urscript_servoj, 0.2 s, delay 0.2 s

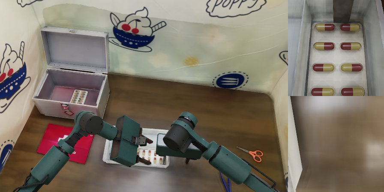R joints 142 -99 34 66 39 -102 -119, 427 -146 22, 0 2 -100, -7 -100 -2, 73. L joints 43 116 -65 -50 -41 77 58, 441 -46 49, -5 -71 -70, -100 6 1, 71. Camera 63 -44 924, 58 2 -82, 4 -100 0
servoj([2.4701, -1.7263, 0.5870, 1.1565, 0.6776, -1.7775, -2.0745]) # right
rq_move(39) # right
servoj([0.7444, 2.0159, -1.1342, -0.8648, -0.7168, 1.3430, 1.0171]) # left
rq_move(44) # left

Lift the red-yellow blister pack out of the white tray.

servoj([2.4394, -1.6669, 0.6996, 1.2954, 0.7265, -1.7470, -2.1020]) # right
rq_move(37) # right
servoj([0.7439, 2.0150, -1.1345, -0.8654, -0.7166, 1.3444, 1.0173]) # left
rq_move(45) # left
